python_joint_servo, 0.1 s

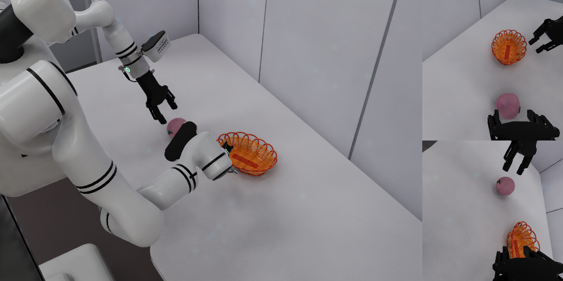R joints 18 115 -101 -76 -126 -52 72, 405 -74 76, 42 54 -73, 76 22 61, 36. L joints -15 -114 87 89 137 79 -138, 364 152 83, 31 -41 -86, -80 -59 0, 62. Camera -63 -815 1013, 36 61 -70, 86 -51 0
right.servo_j([0.314, 2.005, -1.758, -1.329, -2.191, -0.907, 1.255])
right.gripper.move(0.036)
left.servo_j([-0.254, -1.983, 1.525, 1.561, 2.383, 1.371, -2.412])
left.gripper.move(0.062)

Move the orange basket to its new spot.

right.servo_j([0.326, 1.996, -1.769, -1.337, -2.208, -0.901, 1.268])
right.gripper.move(0.034)
left.servo_j([-0.265, -1.963, 1.557, 1.554, 2.382, 1.357, -2.446])
